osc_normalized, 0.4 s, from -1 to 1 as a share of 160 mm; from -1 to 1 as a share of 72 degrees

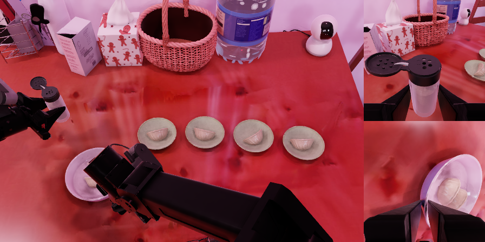R 319 179 26, 37 42 -83, 52 65 55, 10. L 491 333 117, 73 -59 -34, -63 -78 -1, 38. Camera 8 -18 708, 60 6 -79, 6 -100 -3

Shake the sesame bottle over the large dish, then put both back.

[0.000, 0.000, 0.000, 0.000, 0.000, 0.000, 1.00, 0.315, 0.209, -0.286, -0.005, 0.000, -0.041, 0.99]
